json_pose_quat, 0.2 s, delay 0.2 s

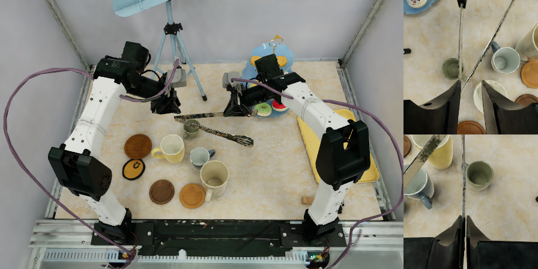R 357 -36 185, -1 88 -47, 100 1 -2, 4. L 326 115 261, 6 -79 -61, -100 -9 1, 25. Camera -160 12 950, 49 4 -87, 1 -100 -4
{"right": {"position": [0.357, -0.036, 0.185], "rotation": [0.371, -0.606, -0.605, -0.358], "gripper": 0.004}, "left": {"position": [0.326, 0.115, 0.261], "rotation": [0.301, 0.662, -0.605, 0.324], "gripper": 0.025}}

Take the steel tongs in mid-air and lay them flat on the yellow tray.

{"right": {"position": [0.342, -0.096, 0.205], "rotation": [0.364, -0.630, -0.565, -0.389], "gripper": 0.000}, "left": {"position": [0.318, 0.155, 0.262], "rotation": [0.224, 0.767, -0.506, 0.325], "gripper": 0.026}}
